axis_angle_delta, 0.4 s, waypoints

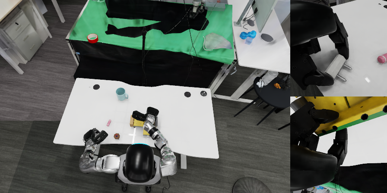R 385 -25 86, 0 21 -98, 100 -3 -1, 14, tips -8 75 129, -7 98 128, -48 45 63. L 235 319 17, 14 -33 -93, -93 -38 0, 45, tips 4 -62 133, 4 -113 132, -40 -46 63. Camera -133 -16 1255, 51 1 -86, 5 -100 2

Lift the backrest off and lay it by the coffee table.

right position: 0.0 0.0 0.0; rotation: 0.43 0.51 0.74 0.1; gripper: 0.0
left position: -0.6 0.1 -0.4; rotation: 0.48 0.70 -0.53 1.4; gripper: 0.0; index: 0.0 0.0 0.0
